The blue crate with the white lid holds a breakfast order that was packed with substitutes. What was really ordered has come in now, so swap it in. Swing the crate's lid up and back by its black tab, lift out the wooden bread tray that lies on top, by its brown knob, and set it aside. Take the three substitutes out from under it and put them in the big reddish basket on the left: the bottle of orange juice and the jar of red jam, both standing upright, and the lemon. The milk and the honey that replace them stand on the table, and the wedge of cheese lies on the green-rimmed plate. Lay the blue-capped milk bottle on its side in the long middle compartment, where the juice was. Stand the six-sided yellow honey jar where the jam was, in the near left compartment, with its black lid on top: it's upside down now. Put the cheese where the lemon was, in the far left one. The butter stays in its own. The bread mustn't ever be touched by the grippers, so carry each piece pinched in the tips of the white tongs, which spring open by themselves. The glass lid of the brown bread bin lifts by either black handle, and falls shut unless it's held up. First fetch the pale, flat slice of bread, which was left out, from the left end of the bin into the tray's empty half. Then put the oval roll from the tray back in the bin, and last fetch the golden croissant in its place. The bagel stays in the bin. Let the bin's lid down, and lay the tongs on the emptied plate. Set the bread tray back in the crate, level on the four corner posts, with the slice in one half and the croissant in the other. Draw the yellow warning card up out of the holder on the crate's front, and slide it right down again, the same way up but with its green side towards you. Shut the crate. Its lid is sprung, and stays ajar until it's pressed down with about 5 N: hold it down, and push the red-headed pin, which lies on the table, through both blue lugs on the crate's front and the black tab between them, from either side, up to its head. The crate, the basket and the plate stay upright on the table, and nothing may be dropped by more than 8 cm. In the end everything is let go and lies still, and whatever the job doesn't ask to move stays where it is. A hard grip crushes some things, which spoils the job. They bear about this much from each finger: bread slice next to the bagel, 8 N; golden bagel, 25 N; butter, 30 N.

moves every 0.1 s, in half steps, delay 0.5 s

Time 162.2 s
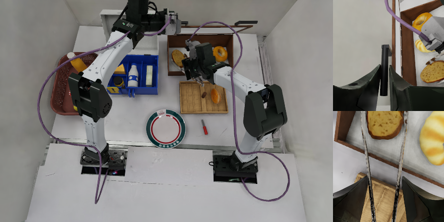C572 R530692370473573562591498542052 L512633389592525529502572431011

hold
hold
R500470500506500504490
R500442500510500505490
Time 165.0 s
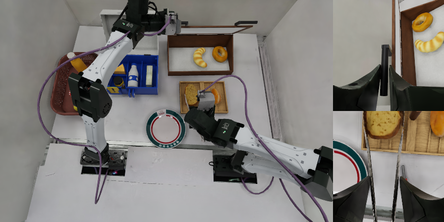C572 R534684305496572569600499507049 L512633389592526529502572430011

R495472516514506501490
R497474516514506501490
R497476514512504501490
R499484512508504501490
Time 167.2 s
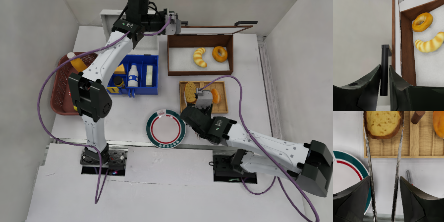C572 R532686309499570571600501501049 L512633389592526529502572430011

R507528487490496497490
R507528487490496497490
R507526487490496499490
R507524489492496499490
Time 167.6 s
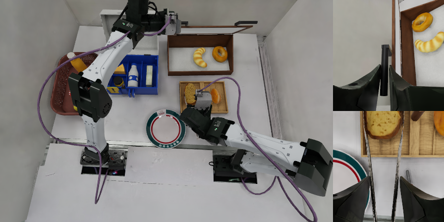C572 R532688309499571571600500502049 L512633389592526529502572430011

R507520491494496498490
R502510494
hold
hold
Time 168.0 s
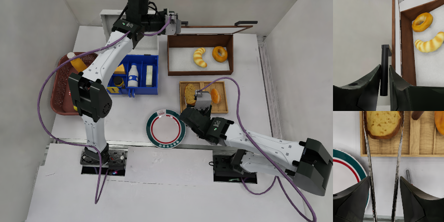C572 R533690308499572569600499502049 L512633389592526529502572430011

hold
hold
hold
hold
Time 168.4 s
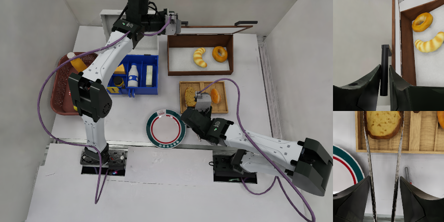C572 R533692307499574567600499503049 L512633389592526529502572430011

R502500500500500500514
R502500502500500500505
hold
R502498500500500500493
R502498500500500500495
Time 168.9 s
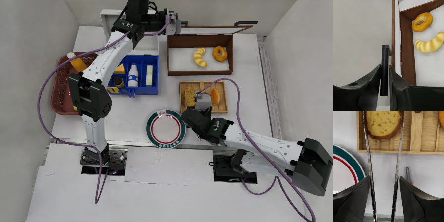C572 R533692307498574567600499504049 L512633389592526529502572430011

hold
hold
R515478491495500492506
R527458482491500487500
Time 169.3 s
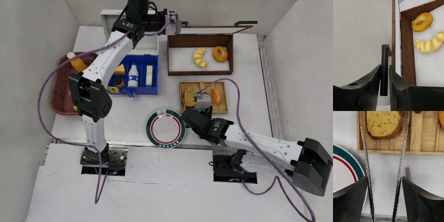C572 R533692308498574568600499504057 L512633389592526529502572430011

R525430482491498487500
R513406489493496490500
R518400497496490496500
R530404498496484496500
R562430499496478496504
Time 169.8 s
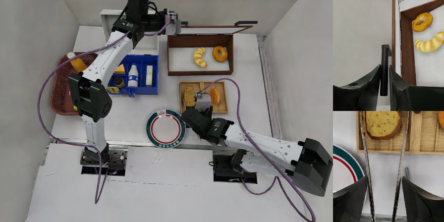C572 R535690306500575566600496504057 L512633389592526529502572430011

R578446502498474496500
R592466503498472496490
R600484498496470494494
R596500495493474492494
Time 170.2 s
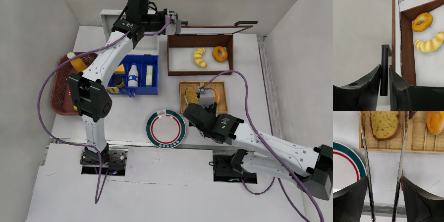C572 R536678307498575566600497506057 L512633389592526529502572430011

R586502495494476494500
R564502497496482496495
R548502500496488498495
R524512500496492500505
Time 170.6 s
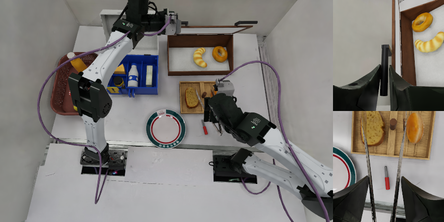C572 R552669310493572569599499510051 L512633389592526529502572430011

R508518501496494502500
R498522498496494502500
R492518501
R490506505
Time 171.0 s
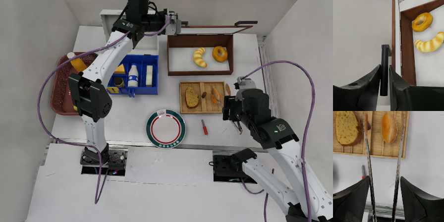C572 R568668311496572569600497509050 L512633389592526529502572430011

R491498509
R489492511504498504500
R489492511504498504500
R489492511504498504500
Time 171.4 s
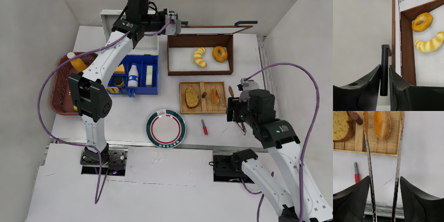C572 R570671309496575566599496511050 L512633389592526529502572430011

R491492513504500504500
R493494511
R493494509
R494494506
R494496502
R496496500
